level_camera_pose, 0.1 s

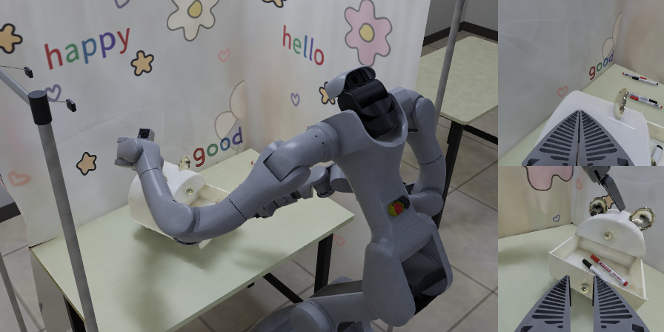R -67 1170 1434, -85 50 15, 9 -15 98, 41. L -310 1082 1582, 9 66 75, 99 0 -12, 0. Camera 1332, 0 56 83, 100 0 0
R483792608415550515509485598041 L422770646509566575599500488000

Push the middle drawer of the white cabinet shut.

R486800608418551524523492597043 L422771645
